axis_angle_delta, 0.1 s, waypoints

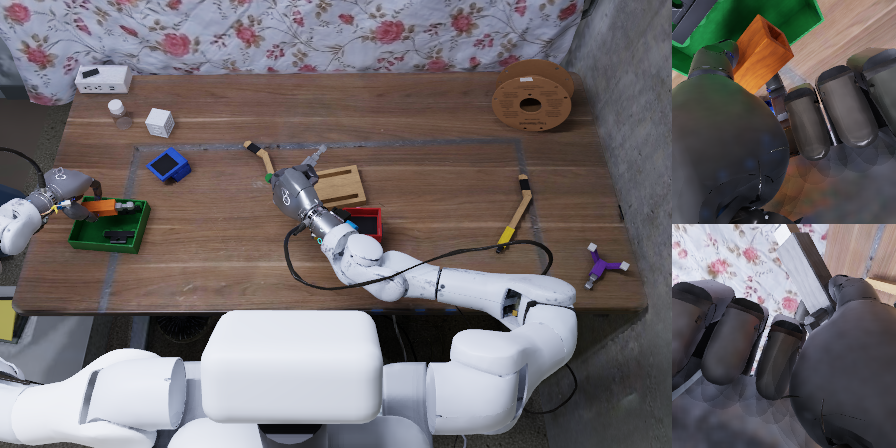R 552 52 202, 89 -15 -44, -40 -74 -55, 19, tips -51 -149 233, -50 -178 233, -23 -145 131, -4 -146 130, 13 -153 123. L 524 533 98, 4 2 -100, 99 14 4, 25, tips -59 155 217, -61 192 217, -29 158 121, -10 158 117, 5 162 110. Camera -166 -42 1252, 50 1 -87, 1 -100 0

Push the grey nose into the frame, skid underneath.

right position: 0.0 0.1 0.1; rotation: -0.56 -0.75 0.36 0.3; gripper: 0.0; index: 0.0 0.0 0.0; little: 0.0 0.0 0.0
left position: 0.7 2.3 -0.8; rotation: -0.48 0.55 0.68 2.4; gripper: 0.0; thumb: 0.0 0.0 0.0; index: 0.0 0.0 0.0; ring: 0.0 0.0 0.0
